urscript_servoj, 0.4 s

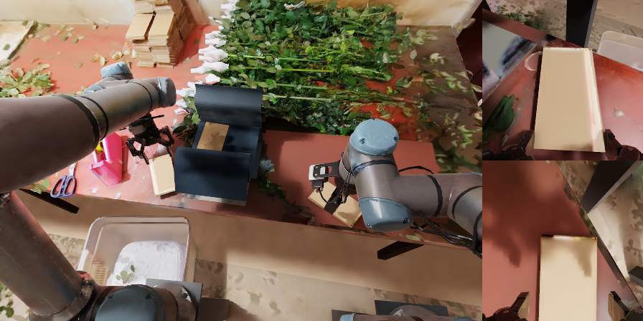R joints 94 -94 139 -134 -90 -49, 333 -148 49, 0 0 -100, -81 59 0, 87. L joints 94 -64 102 -101 -99 -16, 454 433 25, -44 -19 -88, -40 92 0, 78. Camera 51 27 781, 47 14 -87, 9 -99 -11
servoj([1.6429, -1.6493, 2.4286, -2.3365, -1.5736, -0.8605]) # right
rq_move(2) # right
servoj([1.6483, -1.1107, 1.7830, -1.7578, -1.7287, -0.2766]) # left
rq_move(29) # left

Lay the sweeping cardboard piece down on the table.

rq_move(0) # right
servoj([1.6491, -1.0885, 1.7954, -1.7908, -1.7293, -0.2778]) # left
rq_move(147) # left
